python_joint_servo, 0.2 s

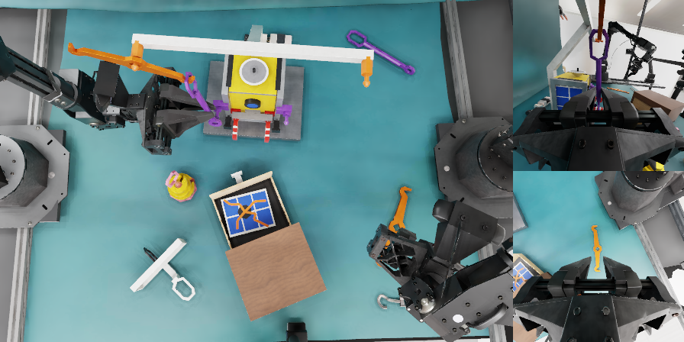R joints 42 4 26 -10 89 163, -142 -267 117, 45 -23 -86, -45 -89 0, 26. L joints 28 23 60 31 -96 -11, 85 81 143, -6 -98 21, -99 9 12, 8. Camera -150 0 778, 20 -1 -98, -2 -100 0
right.servo_j([0.737, 0.064, 0.448, -0.173, 1.557, 2.840])
right.gripper.move(0.026)
left.servo_j([0.486, 0.396, 1.046, 0.543, -1.672, -0.198])
left.gripper.move(0.008)

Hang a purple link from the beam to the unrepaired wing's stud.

left.servo_j([0.491, 0.392, 1.035, 0.550, -1.676, -0.184])
left.gripper.move(0.000)
